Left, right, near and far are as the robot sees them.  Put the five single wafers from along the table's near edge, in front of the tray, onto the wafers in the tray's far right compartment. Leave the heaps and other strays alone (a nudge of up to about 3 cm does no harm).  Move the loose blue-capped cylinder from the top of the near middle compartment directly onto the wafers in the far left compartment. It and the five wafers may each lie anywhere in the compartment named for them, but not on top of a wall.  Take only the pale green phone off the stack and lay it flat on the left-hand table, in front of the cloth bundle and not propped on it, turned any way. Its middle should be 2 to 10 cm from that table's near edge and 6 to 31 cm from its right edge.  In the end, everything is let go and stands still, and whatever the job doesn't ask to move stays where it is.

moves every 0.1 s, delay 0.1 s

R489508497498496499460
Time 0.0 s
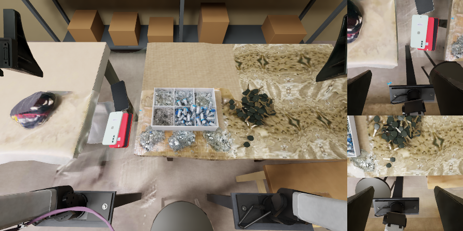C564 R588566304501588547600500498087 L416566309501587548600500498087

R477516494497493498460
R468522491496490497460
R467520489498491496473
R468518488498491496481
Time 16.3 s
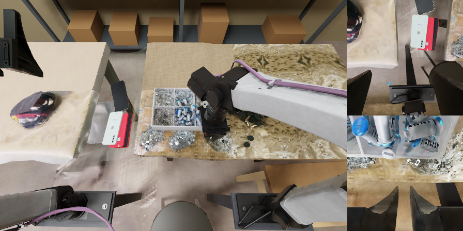C564 R532631289502600501600498506016 L416566309501588548600500498087

R497506497
R498505499
R499506498502500500500
R499507498
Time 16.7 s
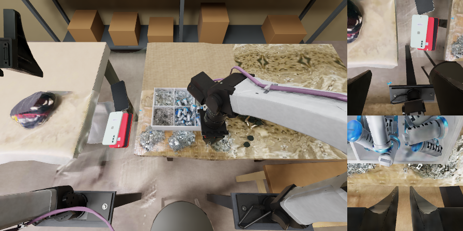C564 R531635288502600502600498503016 L416566309501588548600500498087

R499508498501500499500
R499507498
R499505498
R499502498
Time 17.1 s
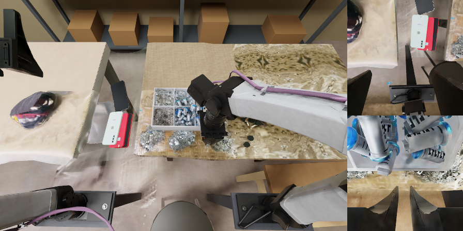C564 R531637288501600502600498502016 L416566309501588548600500498087

R499501498
R499500498
hold
hold
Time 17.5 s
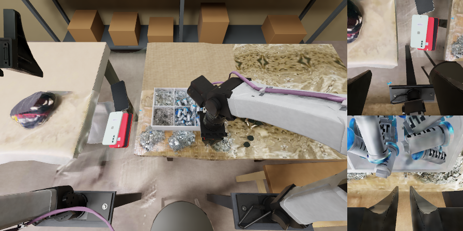C564 R531638288502600502600498502016 L416566309501588548600500498087

hold
R499502499501498499500
R500505500501496499500
R501506500501496499500
R502508499500495499500
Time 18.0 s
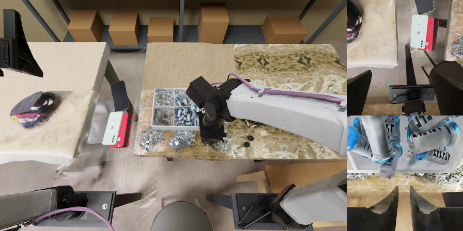C564 R531638288502600502600498503016 L416566309501588548600500498087

R502509499500494499500
R502508499500493499500
R502508499500494499500
R502508499500495499500
